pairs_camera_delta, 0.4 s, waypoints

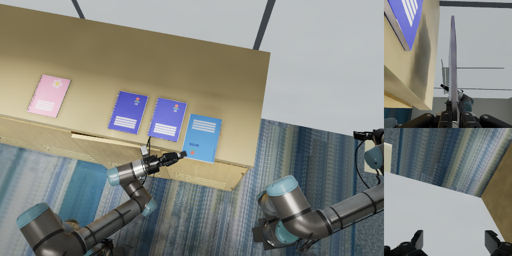R 783 21 1430, -7 -14 99, -99 9 -6, 88. L -35 114 1327, 95 -29 11, 0 -34 -94, 10. Camera 1753, 0 -35 -94

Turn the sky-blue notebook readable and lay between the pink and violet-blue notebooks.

R: grip=+1 | L: position x=+0 y=-2 z=-3 rotation rx=+0.1 ry=+0.1 rz=-0.2 grip=-10
